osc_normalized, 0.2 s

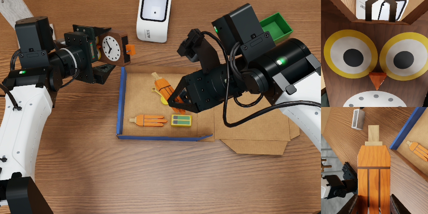R 264 26 278, -2 72 -70, 46 -61 -64, 29. L 419 179 209, 57 -61 -54, 72 7 69, 77. Camera 35 39 905, 32 3 -95, -1 -100 -4

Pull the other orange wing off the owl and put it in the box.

[0.084, 0.109, -0.267, -0.150, -0.274, 0.326, 0.60, -0.073, 0.105, 0.037, -0.031, 0.225, 0.156, -0.18]
